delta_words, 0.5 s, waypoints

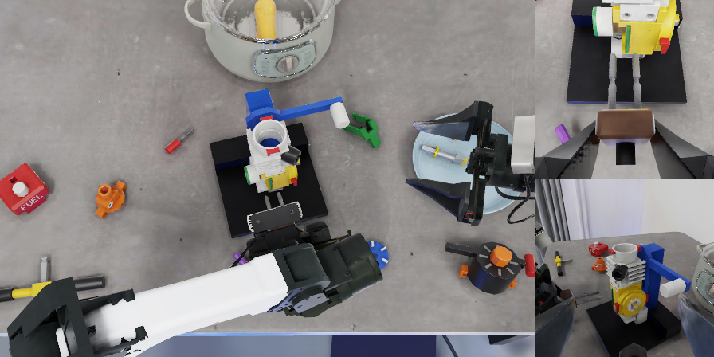R 198 635 320, -96 17 24, 25 3 97, 79. L 24 765 251, -12 76 64, 96 -6 25, 38. Camera 878, 0 91 41, 100 0 0

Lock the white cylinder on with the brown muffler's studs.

R right 0 tipaway 0 open 1 L right 10 up 12 away 7 tipaway 3 tipleft 1 close 38
